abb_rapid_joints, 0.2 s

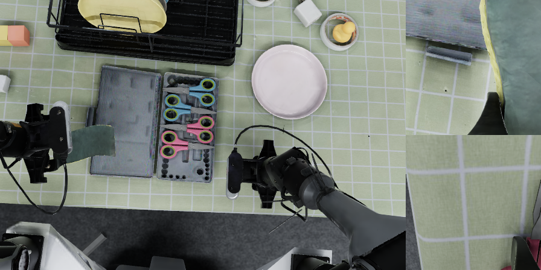R joints 32 99 -34 -4 27 -58, 203 -183 13, -1 -1 -100, 100 2 -1, 26. L joints 5 82 -35 -30 49 101, 217 237 97, 5 -34 -94, -98 -19 1, 53. Camera 144 17 864, 16 -7 -98, 8 -99 9
T_ROB_R: MoveAbsJ [31.8,99.4,-34.4,-3.6,27.3,-57.7], vmax, fine, tool0;
T_ROB_R: g_MoveTo 26.0;
T_ROB_L: MoveAbsJ [5.0,81.6,-35.2,-30.1,49.1,101.4], vmax, fine, tool0;
T_ROB_L: g_MoveTo 52.9;

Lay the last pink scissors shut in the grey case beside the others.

T_ROB_R: MoveAbsJ [32.2,94.1,-36.9,-2.8,35.3,-58.2], vmax, fine, tool0;
T_ROB_R: g_MoveTo 0.0;
T_ROB_L: g_MoveTo 12.8;
